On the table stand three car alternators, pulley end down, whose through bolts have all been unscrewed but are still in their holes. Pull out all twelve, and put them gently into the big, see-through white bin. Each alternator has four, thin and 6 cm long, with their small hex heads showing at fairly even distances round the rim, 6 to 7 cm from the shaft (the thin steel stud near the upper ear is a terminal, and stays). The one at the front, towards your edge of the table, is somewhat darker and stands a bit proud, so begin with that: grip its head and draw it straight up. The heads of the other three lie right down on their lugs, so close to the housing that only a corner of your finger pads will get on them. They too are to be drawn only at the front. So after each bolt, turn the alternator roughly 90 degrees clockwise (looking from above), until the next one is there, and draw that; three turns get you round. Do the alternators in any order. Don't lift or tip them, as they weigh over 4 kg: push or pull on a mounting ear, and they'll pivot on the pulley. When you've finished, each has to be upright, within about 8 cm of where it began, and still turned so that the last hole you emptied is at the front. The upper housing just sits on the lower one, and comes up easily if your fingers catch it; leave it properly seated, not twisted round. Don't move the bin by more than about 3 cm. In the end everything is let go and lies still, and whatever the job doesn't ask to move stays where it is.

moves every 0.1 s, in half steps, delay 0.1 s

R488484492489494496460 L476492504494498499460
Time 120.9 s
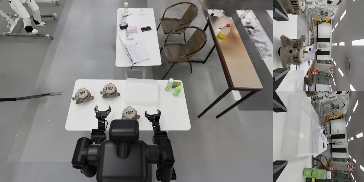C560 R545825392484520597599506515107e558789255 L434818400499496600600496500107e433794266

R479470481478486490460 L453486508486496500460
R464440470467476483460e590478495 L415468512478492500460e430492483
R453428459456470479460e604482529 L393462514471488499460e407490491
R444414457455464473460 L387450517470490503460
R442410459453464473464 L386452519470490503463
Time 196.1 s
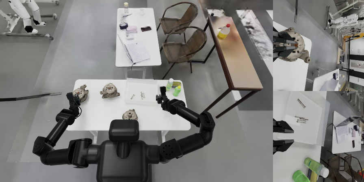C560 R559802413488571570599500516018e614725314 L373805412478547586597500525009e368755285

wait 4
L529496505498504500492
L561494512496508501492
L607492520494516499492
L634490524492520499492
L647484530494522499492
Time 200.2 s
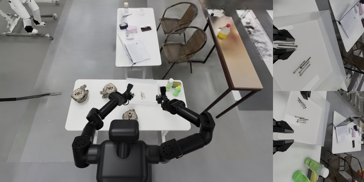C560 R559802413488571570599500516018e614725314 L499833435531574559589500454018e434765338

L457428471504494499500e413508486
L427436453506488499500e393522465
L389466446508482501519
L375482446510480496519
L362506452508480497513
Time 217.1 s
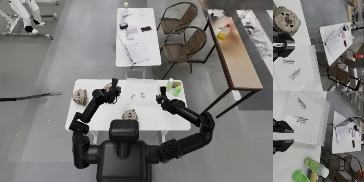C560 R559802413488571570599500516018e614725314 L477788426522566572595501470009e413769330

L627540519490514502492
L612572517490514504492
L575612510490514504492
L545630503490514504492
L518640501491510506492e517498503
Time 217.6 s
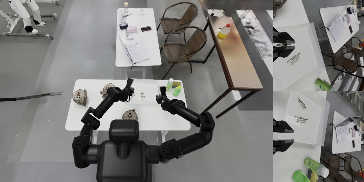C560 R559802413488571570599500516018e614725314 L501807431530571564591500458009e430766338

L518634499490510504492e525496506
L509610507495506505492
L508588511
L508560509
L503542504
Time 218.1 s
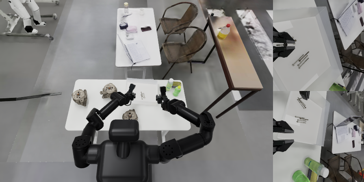C560 R559802413488571570599500516018e614725314 L505833432532574559589499454009e437765338

L500520502
L500506500
hold
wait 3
L500502500500500500514
L500500500500500500511
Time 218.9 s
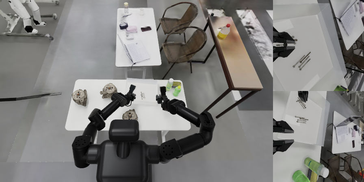C560 R559802413488571570599500516018e614725314 L505835433531574559589500454009e439765338

L500496500500500500508
L500492500
L493466493
L484442489
L447434487508490497500e415510490
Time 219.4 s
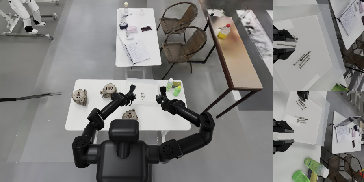C560 R559802413488571570599500516018e614725314 L505831431531575559589500454018e436766337

L414440484513480496500e393524469
L379456480518474499500
L376460476519472495500
L370464473519470495500
L368464474517470495500
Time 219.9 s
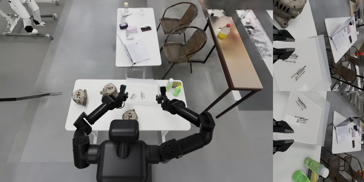C560 R559802413488571570599500516018e614725314 L481815428520563575596502472018e412771328

L370462473517470495500
L368460476520470497500
L385466477516474497500
L399474479514476498500e457506440
L433492489510484498500e481510459
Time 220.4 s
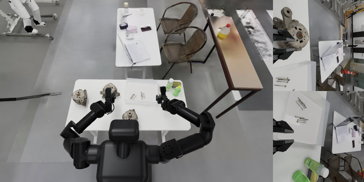C560 R559802413488571570599500516018e614725314 L451804422502549587600500497018e394774313

L461514496504492499500
L482512501
L490504500
L494500501
L496500501
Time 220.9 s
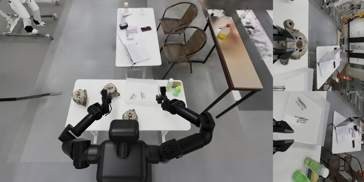C560 R559802413488571570599500516018e614725314 L444805422498546589600500503018e392775308

L496500501
L496500499
L496500499
L494500501
L494498501
L494498501
L496498501
L496500501
L496500501
L496498501
L496498501
L496500501
L496500501
L496500501
L496498501
L496498501
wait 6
L498522514
L499544529
L504562526
L505566519
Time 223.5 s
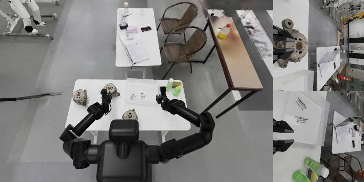C560 R559802413488571570599500516018e614725314 L443810425497546589600500503018e394776309

L506556509
L504540501
L506522499
L506516497
L506508497
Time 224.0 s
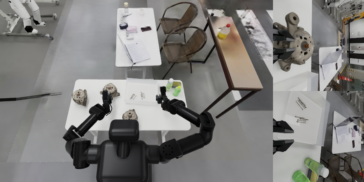C560 R559802413488571570599500516018e614725314 L443820428497546589600500503018e398778309

L506506497
L506504499500500498482
L506504499500500498482
L504504497498500500490
L504504497498502500491
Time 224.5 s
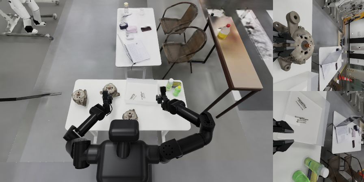C560 R559802413488571570599500516018e614725314 L443820428497546589600500503009e398778309

L504504497500502500491
L502504498500500500491
L502496498
L502486498
L502462500
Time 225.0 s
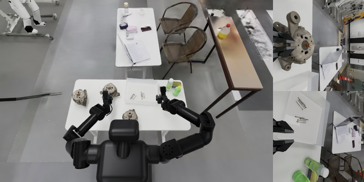C560 R559802413488571570599500516018e614725314 L444820427497547588600500503009e398778309

L502442502
L503422504
L501410504
L501440504
L499476504e502502500
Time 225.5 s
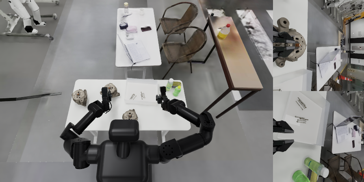C560 R559802413488571570599500516018e614725314 L444803427497546589600500503009e395775311

hold
L504502497
L506502499
L506500499
L504500499
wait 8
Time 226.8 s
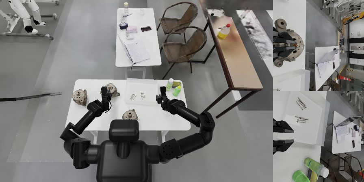C560 R559802413488571570599500516018e614725314 L444803427497547588600500503009e397775313

hold
L533502503496508501491
L564504507490514502491
L606504513484522503491
L631502516482526503491
L645504518482530503491
L641510519483532505491
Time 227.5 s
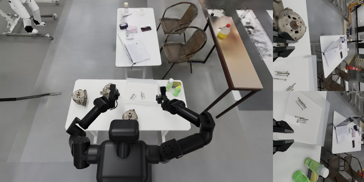C560 R559802413488571570599500516018e614725314 L466805429511557581599501486009e406774322

L631536518481532505491
L623558518479532506491
L598584514479530508491
L577594511483528507491
L545590515489514506491
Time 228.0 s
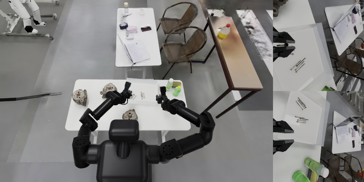C560 R559802413488571570599500516018e614725314 L499823433531573561590499455009e428766337

L523578516497504505491
L510556510
L501542504
L499520504
L498506502
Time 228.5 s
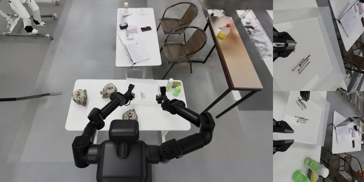C560 R559802413488571570599500516018e614725314 L502836435531574560589500454009e439764339

hold
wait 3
L498500500500500500514
L498500500500500500510
L498496500500500500508
L498492500
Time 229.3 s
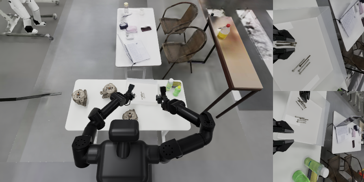C560 R559802413488571570599500516018e614725314 L502836435531574560589500454018e438764339

L491466493
L484442489
L445438485504488497500e417510490
L409450479506474499500e402524472
L374466475508466501481
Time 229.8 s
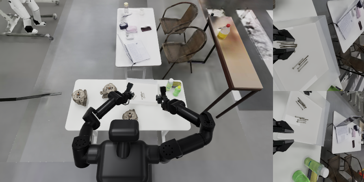C560 R559802413488571570599500516018e614725314 L496824432528573563591500459018e428766337

L371472469508464497481
L361476469508462497490
L363476468508462499500
L363474468510462498500
L363474468510462498500
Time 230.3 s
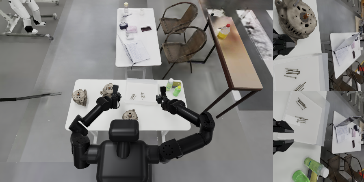C560 R559802413488571570599500516018e614725314 L460815425503566575600501495000e405773322

L371478467508464499500e450516433
L377478470506464499500e459514438
L409486477504474499500
L437490484504482499500
L468496491502492500500
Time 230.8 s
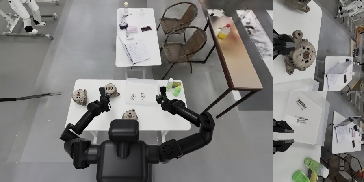C560 R559802413488571570599500516018e614725314 L434809419484562577598499521000e395775310

L487500496
L496500499
hold
hold
hold
hold
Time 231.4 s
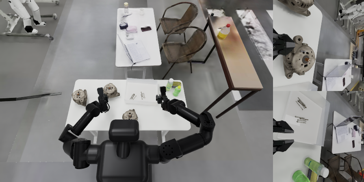C560 R559802413488571570599500516018e614725314 L433809419483561577598499522000e393775308

hold
L499524504
L500550510
L498558511
L498546512
L487524520
L480508526500502500500
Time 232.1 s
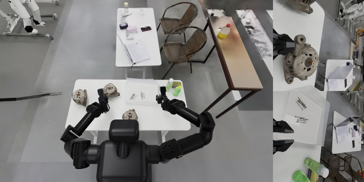C560 R559802413488571570599500516018e614725314 L431819422483562577598499522000e395776309

L466498538504506501500
L451496547507508503500
L447494558507508503500
L452492565507508503500
L463492571509508503500
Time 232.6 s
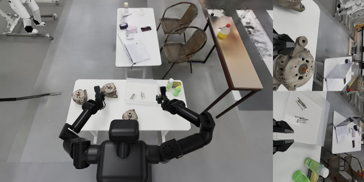C560 R559802413488571570599500516018e614725314 L422820434490559580599499513000e394772314

L472492576509508503500
L491492577508510501500
L501492579508512501500
L515492579508512501500
L526492579508510499500
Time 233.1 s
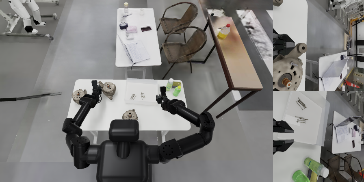C560 R559802413488571570599500516018e614725314 L417820450496554584600500505000e399768324

L534490569508510499500
L539490562508510499500
L536492547506508499500
L532494535504506499500
L513478508
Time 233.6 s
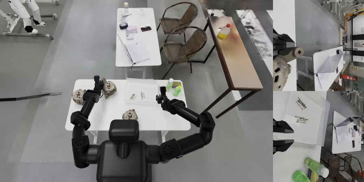C560 R559802413488571570599500516018e614725314 L423820465503549587600500497000e410764335

L495464485
L495454470
L500456464
L531476444502494502519
L554498426502488502519e488552441
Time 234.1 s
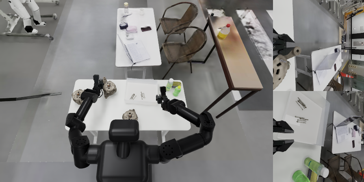C560 R559802413488571570599500516018e614725314 L424810459502548588600500498002e404765330

L579524403500488500515e507566432
L582528399502484498500
L577532406500488498500
L571528417500490498500
L544526450500494498500
